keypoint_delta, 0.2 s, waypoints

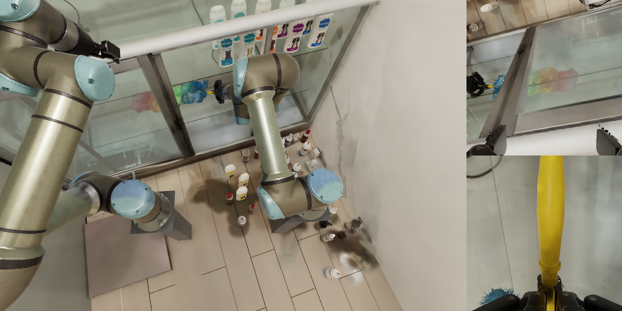R -107 1099 902, -51 66 55, 15 70 -70, 8. L -392 539 560, -1 89 46, -100 1 -5, 87. Camera 1642, 0 91 41, 100 0 0

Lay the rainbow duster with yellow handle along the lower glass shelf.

R496523500509509496507499508
